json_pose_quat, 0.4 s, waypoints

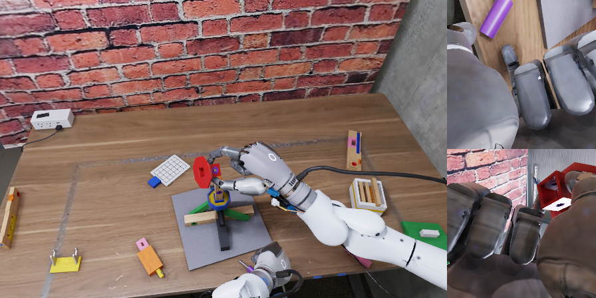R 453 27 310, 28 86 -42, -79 -4 -61, 25, tips -56 -148 230, -55 -183 230, -26 -147 133, -5 -150 127, 11 -158 120. L 299 -77 25, 37 35 -86, 69 -73 -1, 34, tips -74 147 217, -73 190 217, -34 149 119, -14 153 120, 4 157 115. Camera 41 66 873, 64 -10 -76, -15 -99 0
{"right": {"position": [0.453, 0.027, 0.310], "rotation": [0.519, -0.707, 0.459, 0.138], "gripper": 0.025, "thumb": [-0.056, -0.148, 0.230], "index": [-0.055, -0.183, 0.230], "middle": [-0.026, -0.147, 0.133], "ring": [-0.005, -0.150, 0.127], "little": [0.011, -0.158, 0.120]}, "left": {"position": [0.299, -0.077, 0.025], "rotation": [0.100, -0.897, -0.355, -0.244], "gripper": 0.034, "thumb": [-0.074, 0.147, 0.217], "index": [-0.073, 0.190, 0.217], "middle": [-0.034, 0.149, 0.119], "ring": [-0.014, 0.153, 0.120], "little": [0.004, 0.157, 0.115]}}

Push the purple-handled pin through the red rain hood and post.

{"right": {"position": [0.454, 0.027, 0.310], "rotation": [0.517, -0.708, 0.463, 0.133], "gripper": 0.000, "middle": [-0.026, -0.147, 0.132]}, "left": {"position": [0.306, -0.072, 0.013], "rotation": [0.095, -0.898, -0.353, -0.243], "gripper": 0.024, "thumb": [-0.073, 0.149, 0.216], "index": [-0.072, 0.187, 0.217], "middle": [-0.034, 0.149, 0.120]}}
